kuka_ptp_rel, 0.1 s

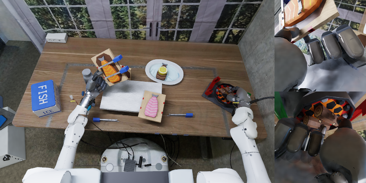R joints -81 -43 17 -107 -13 -30 5, 506 -549 83, 49 23 -84, -39 92 2, 33, tips -57 -138 237, -56 -181 236, -25 -143 134, -4 -144 128, 9 -151 122. L joints 64 15 3 -90 -57 -4 -30, 544 160 255, 14 -71 69, 81 -32 -49, 8, tips -75 150 218, -74 165 219, -40 140 131, -21 144 128, -4 149 121. Camera -2 -2 986, 50 -2 -86, -1 -100 1

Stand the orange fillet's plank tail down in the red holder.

R: PTP_REL {A1 -0.99, A2 -0.72, A3 1.98, A4 -2.68, A5 0.39, A6 -1.86, A7 1.61}
R: GRIP(35.7)
L: GRIP(0.0)
